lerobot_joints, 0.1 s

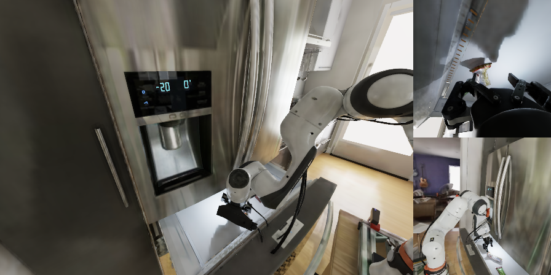R joints -15 35 31 -124 -73 139 143, 546 105 -125, 23 -34 -91, 93 37 10, 84. Camera 265 549 514, 67 -61 -41, -68 -73 -3
{"j1.pos": -15.1, "j2.pos": 34.9, "j3.pos": 31.2, "j4.pos": -124.0, "j5.pos": -72.9, "j6.pos": 139.4, "j7.pos": 143.4, "grip.pos": 100}

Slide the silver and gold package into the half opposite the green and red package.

{"j1.pos": -21.1, "j2.pos": 31.4, "j3.pos": 30.5, "j4.pos": -129.3, "j5.pos": -76.5, "j6.pos": 147.3, "j7.pos": 135.4, "grip.pos": 100}
